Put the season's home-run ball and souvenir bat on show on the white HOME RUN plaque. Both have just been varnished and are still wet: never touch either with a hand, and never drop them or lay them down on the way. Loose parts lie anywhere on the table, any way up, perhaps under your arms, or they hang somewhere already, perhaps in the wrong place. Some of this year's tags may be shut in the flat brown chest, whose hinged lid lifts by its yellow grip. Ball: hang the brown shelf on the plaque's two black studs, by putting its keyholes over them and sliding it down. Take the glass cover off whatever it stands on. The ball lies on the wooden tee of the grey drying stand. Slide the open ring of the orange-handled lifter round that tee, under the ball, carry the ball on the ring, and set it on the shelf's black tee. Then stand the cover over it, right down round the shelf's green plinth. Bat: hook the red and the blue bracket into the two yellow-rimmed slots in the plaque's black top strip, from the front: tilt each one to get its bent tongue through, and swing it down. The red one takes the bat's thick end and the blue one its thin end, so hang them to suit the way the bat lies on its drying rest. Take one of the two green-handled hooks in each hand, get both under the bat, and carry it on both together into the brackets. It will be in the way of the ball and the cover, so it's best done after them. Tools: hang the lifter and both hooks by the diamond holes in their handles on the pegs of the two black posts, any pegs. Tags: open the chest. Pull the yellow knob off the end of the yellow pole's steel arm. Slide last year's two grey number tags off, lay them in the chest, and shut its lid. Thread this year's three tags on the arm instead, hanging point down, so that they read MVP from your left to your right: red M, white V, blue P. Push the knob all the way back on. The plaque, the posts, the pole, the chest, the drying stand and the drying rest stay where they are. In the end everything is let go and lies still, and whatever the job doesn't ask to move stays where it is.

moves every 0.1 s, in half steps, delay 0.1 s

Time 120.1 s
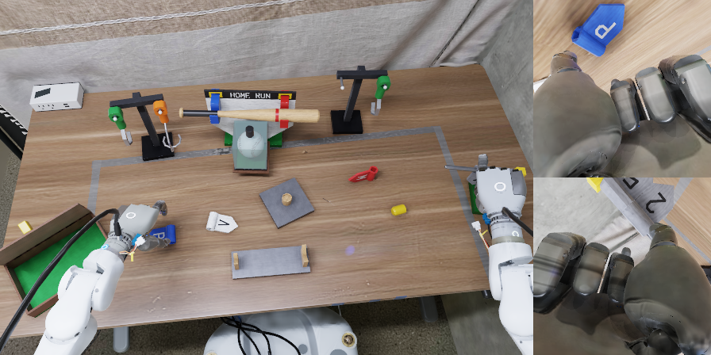C562 R630710369542567561491570429040e633680220 L437738344507598517482485597060e407672214

hold
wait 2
R512518512
R525534524500496500500
R525538524
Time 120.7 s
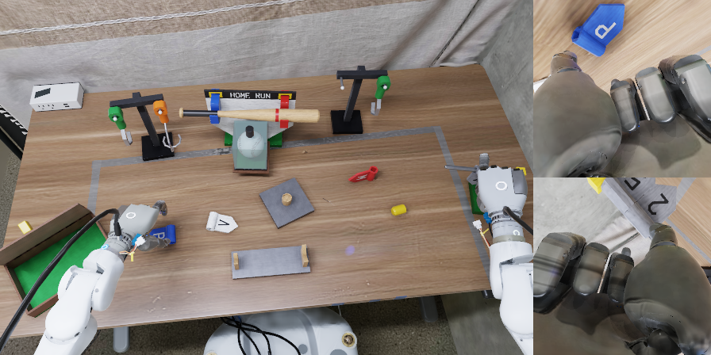C562 R632713371541567561492570429040e633681221 L437738344507598517482485597060e407672214

R521530521
R509520520500498500500
R508516517
R505508509500498500460
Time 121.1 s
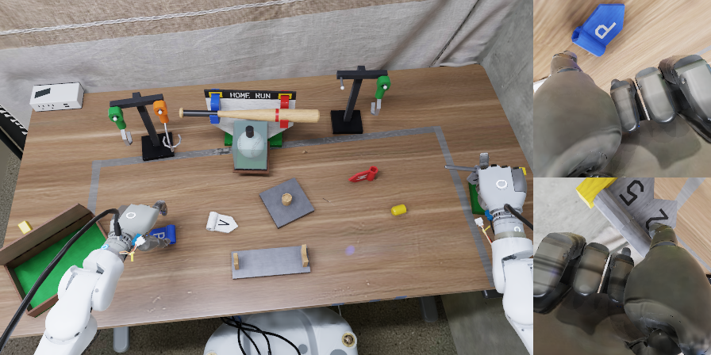C562 R635717375541567562493570429040e632682225 L437738344507598517482485597060e407672214

R502504502500500500460
R500502500500500500483
R500502500500500500484
R500502500500500500484
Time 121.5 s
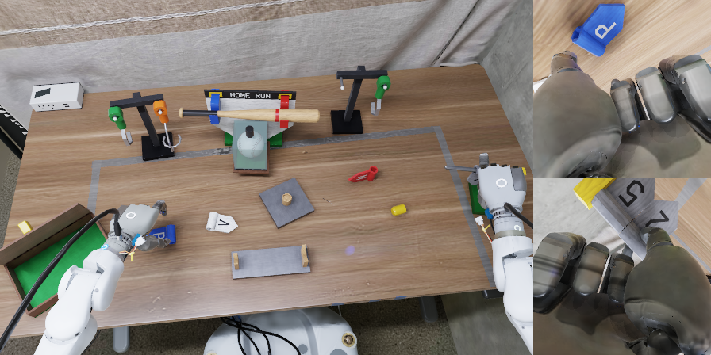C562 R636718376541567562493570429020e632682226 L437738344507598517482485597060e408673215

hold
R475502502 L521478511491500478506
R451502505500498502490 L541458522484502457506
R424502507 L546442533487502454500
R418500508 L546442533487502454500
R414500508 L551448528486504456500
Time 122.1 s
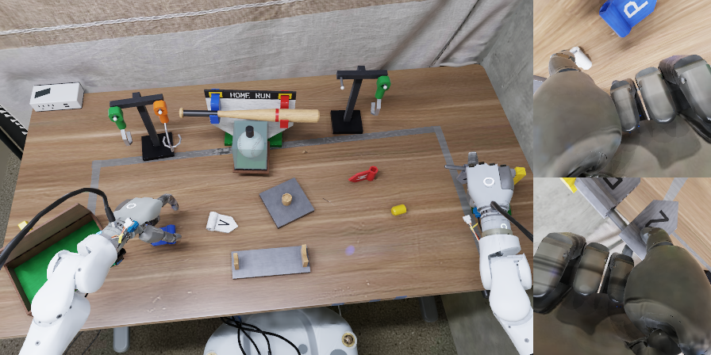C562 R625718377541567562493570429020e630685228 L448730346539592503482505598065e409675221

R414502508 L549452527486504456500
R414500508 L545458523486504460500
R416500508 L541462522487502464500
R415494504500494502490 L547458523486502460500
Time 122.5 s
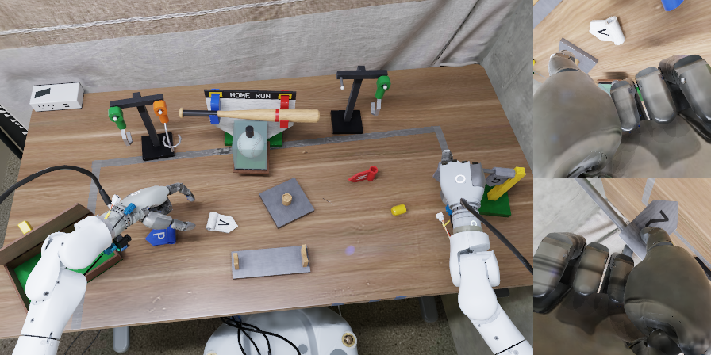C562 R610718378541567562493570429020e626689231 L457722349563577492488520597065e412678230

R413490500499488504490 L555454522485504453500
R395482489494470511490 L551458524486504458500
R380478479490456515490 L545462521487502462500
R376468474492450515490 L548460519485502462500
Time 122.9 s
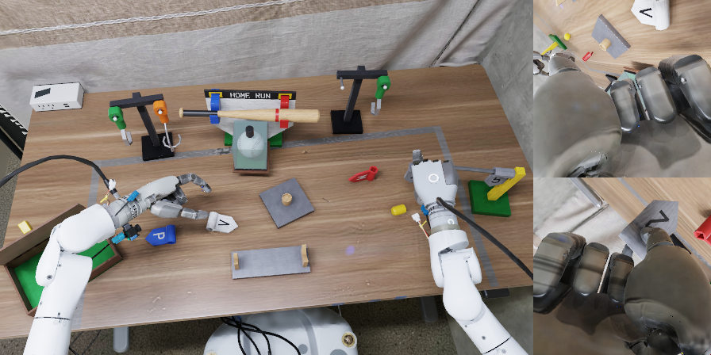C562 R589716376524573564502566425020e627688233 L467714351583553483499533594065e418682238

R376468474491450517490 L552462520484504457500
R375468472490450515490 L556458520482504455500
R374468474490452513490e527468540 L557458522482502455500
R372462475492452515490 L564450521481504449500
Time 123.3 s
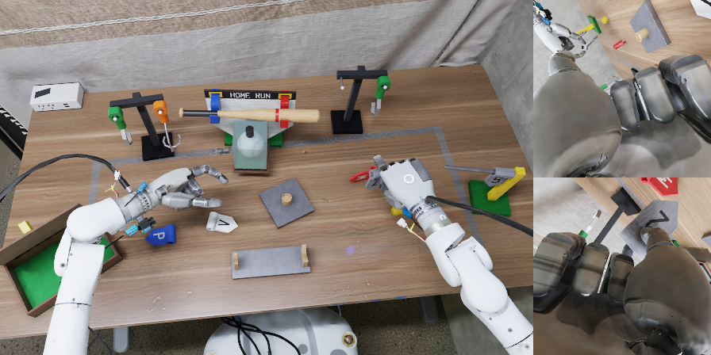C562 R564712370492579560521561423020e632682237 L478706354594523476513543589065e424686245

R370464475492452515490 L570446520478506442500
R372470475492454513490 L544468515485504463500
R372468477492456513490 L519490509495500489500
R368466475492456513490 L501498504e490492503
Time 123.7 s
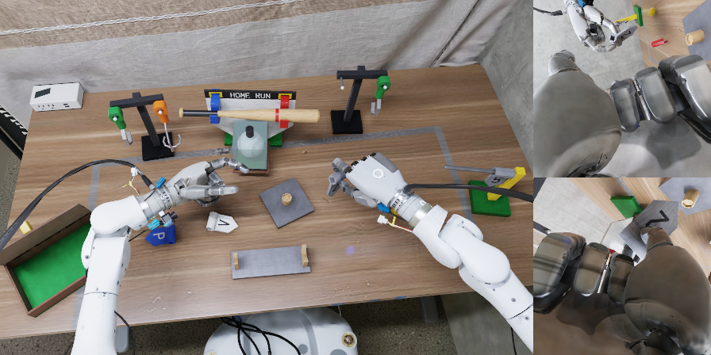C562 R537706364465581547539558429020e632680250 L486699356596496472526547584065e431688250

R368466477492456513490 Le488492502
R366466475492456513490 L502504500
R368468477492456513490
R384472477492462511490
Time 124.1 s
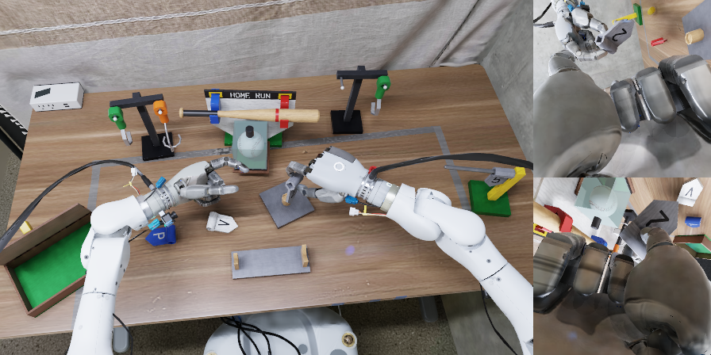C562 R511700358446579528554559439020e623681266 L487699357596496473526547585065e430688249

R400476477495466507490
R443486486497480504490
R480492497500494502490
hold
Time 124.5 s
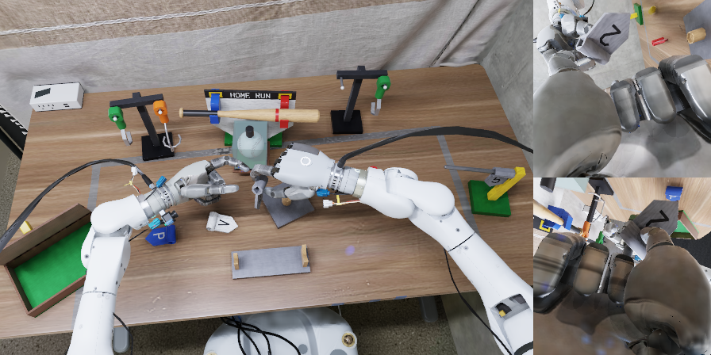C562 R499697355439578518560559446020e615682276 L487699357596496473526547585065e430688250

hold
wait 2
L519500493500502498500
L542500488501504496500
L549498485
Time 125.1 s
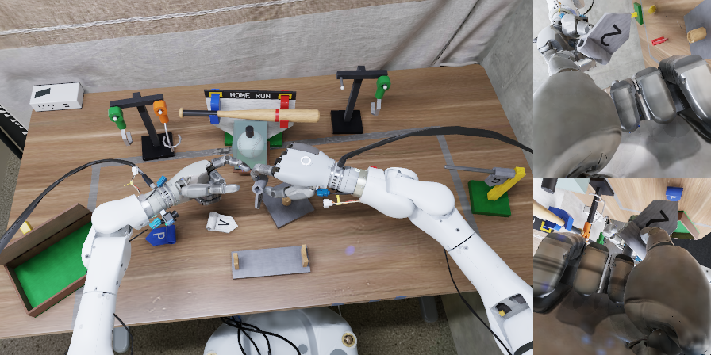C562 R499697355439578518560559446020e615682276 L489699357596495472527546585065e430688249

L542502486
L532502488
L528502488
L517502492498502500460
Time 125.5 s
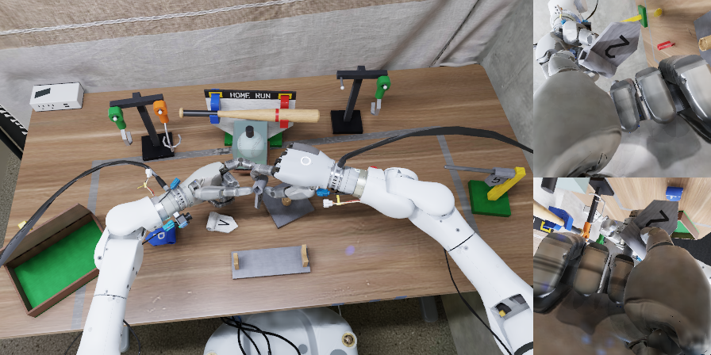C562 R499697355439578518560559446020e615682276 L496698355596495472528545585065e432690248

L509504495498500500460
L504504499498500500460
L503502496498500500461
L503502496498500500461
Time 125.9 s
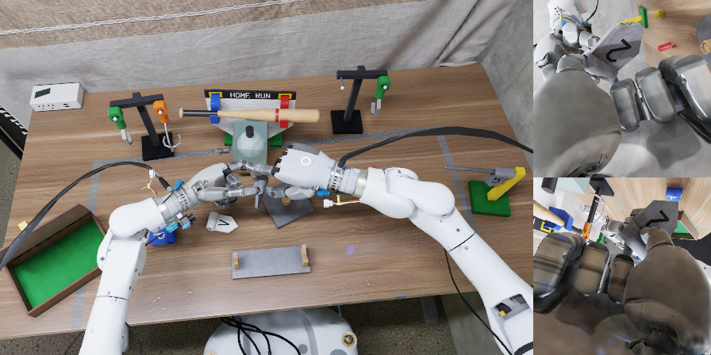C562 R499697355440578518560559446020e615682276 L496698355596494472528546584042e432690247

L503502496500502500461
L503502496
L502502498
hold
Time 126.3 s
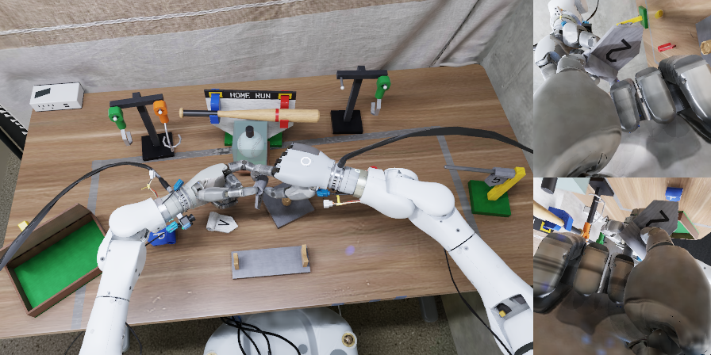C562 R499697355440578518560559446020e615682276 L496698355596494472528546584042e432690247

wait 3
R500500502500500500526
R500500500500500500526
R500500500500500500518
L495498503
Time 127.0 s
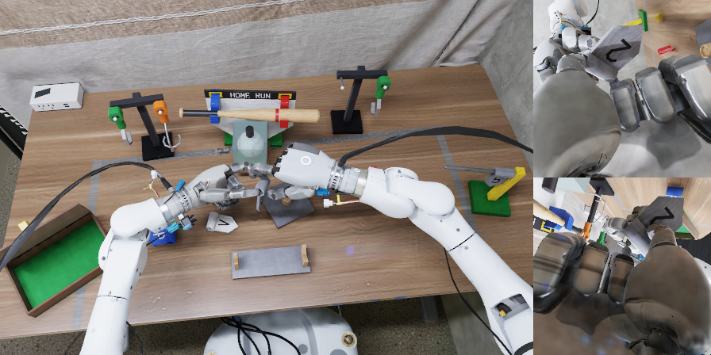C562 R499697355439578518560559446038e616681276 L497699354595494470529546584042e432690247

R519476493 L463500505502494500490
R540450486502498498500 L432504506504492503490
R575442485507506493500 L414514477524474518490
R596452482510514485500 L412518449544456533490
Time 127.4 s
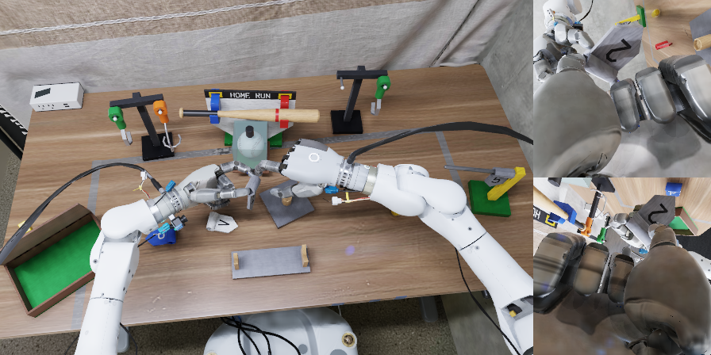C562 R506689353440578519560559446038e622678272 L487699355598501479519541589042e429690240

R617478485513524480500 L410524422551448542490
R629494486513530480500 L409532418551444542490
R635514491511532481500 L398528421552448548490
R634522495509532481500 L390526421551450554490
